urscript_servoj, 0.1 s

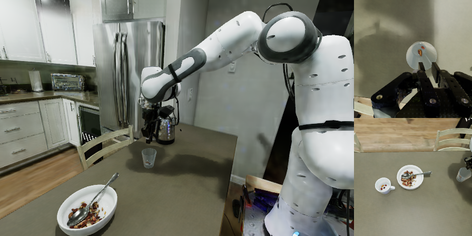R joints 2 17 -4 -110 3 128 -17, 617 -21 152, -1 0 -100, -23 97 0, 19. Camera 224 526 497, 40 -86 -31, -89 -44 8
servoj([0.0358, 0.2975, -0.0778, -1.9199, 0.0491, 2.2301, -0.2886])
rq_move(199)

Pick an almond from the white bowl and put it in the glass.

halt
